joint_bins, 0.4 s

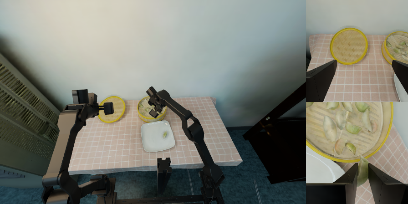R joints 34 135 132 -69 20 -16, 468 -62 152, 41 -13 -90, 64 -67 39, 11. L joints 0 73 85 -53 1 0, 349 300 345, 75 -1 -66, 0 -100 2, 85. Camera -94 16 855, 67 -2 -74, -6 -100 -3

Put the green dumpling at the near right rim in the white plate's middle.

136 123 108 138 129 137 18 128 128 128 128 128 128 253
